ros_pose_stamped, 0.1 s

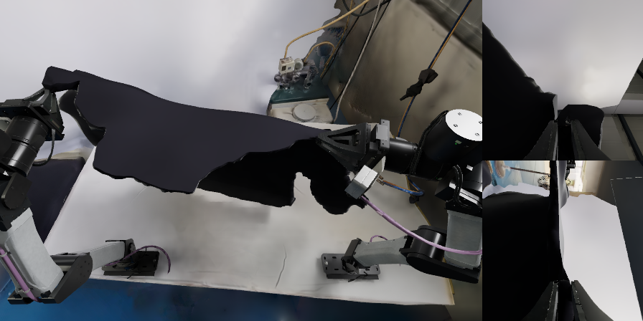R 104 -159 630, 28 96 -1, -4 2 100, 9. L 228 411 621, 100 5 0, 0 3 100, 9. Camera -173 -12 992, 54 1 -84, 1 -100 -1
right_pose: {position: {x: 0.1037, y: -0.1585, z: 0.6301}, orientation: {x: 0.086, y: 0.704, z: 0.696, w: 0.113}}
right_gripper: {position: 0.0090}
left_pose: {position: {x: 0.2282, y: 0.4115, z: 0.6214}, orientation: {x: 0.479, y: 0.519, z: 0.506, w: 0.495}}
left_gripper: {position: 0.0092}

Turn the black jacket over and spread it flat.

right_pose: {position: {x: 0.1026, y: -0.1536, z: 0.6281}, orientation: {x: 0.080, y: 0.706, z: 0.696, w: 0.106}}
right_gripper: {position: 0.0000}
left_pose: {position: {x: 0.2261, y: 0.4051, z: 0.6243}, orientation: {x: 0.489, y: 0.505, z: 0.502, w: 0.504}}
left_gripper: {position: 0.0000}
